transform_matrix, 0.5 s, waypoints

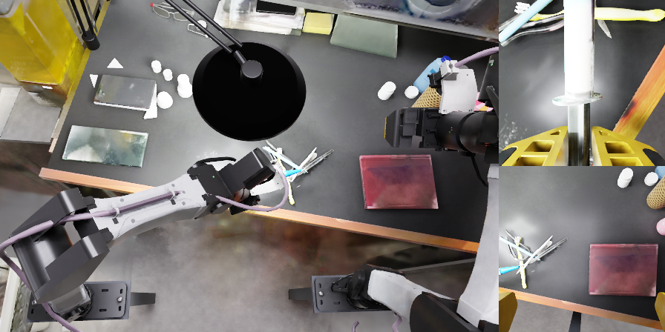R 273 -351 326, 50 1 -87, 2 -100 -1, 94. L 243 -61 70, 32 -34 -89, -93 -31 -21, 14. Camera 1 -1 873, 34 -7 -94, -3 -100 7
right matrix: 0.869 0.015 0.495 0.273 0.010 -1.000 0.014 -0.351 0.495 -0.007 -0.869 0.326; gripper: 0.094
left matrix: 0.201 -0.927 0.318 0.243 -0.889 -0.309 -0.337 -0.061 0.411 -0.215 -0.886 0.070; gripper: 0.014

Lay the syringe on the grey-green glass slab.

right matrix: 0.868 0.015 0.496 0.273 0.010 -1.000 0.014 -0.351 0.496 -0.007 -0.868 0.326
left matrix: -0.009 -0.969 0.246 0.306 -0.913 -0.093 -0.397 0.136 0.407 -0.228 -0.884 0.074; gripper: 0.000
